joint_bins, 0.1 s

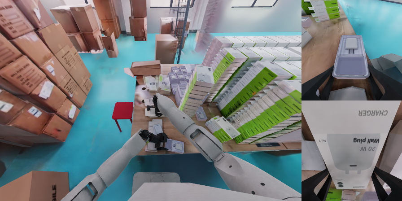R joints -36 -4 43 55 65 -27 82, 639 -10 21, 1 -8 -100, 100 8 1, 90. L joints 4 26 -42 -90 -4 0 60, 350 -69 20, -18 -85 -49, -98 21 -1, 76. Torso joints -220. Base. Head 0 52. Camera 159 62 804, 62 0 -78, 0 -100 0

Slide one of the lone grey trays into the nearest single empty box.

128 128 128 128 128 128 128 232 128 128 128 128 128 128 128 189 128 128 128 128 128 128
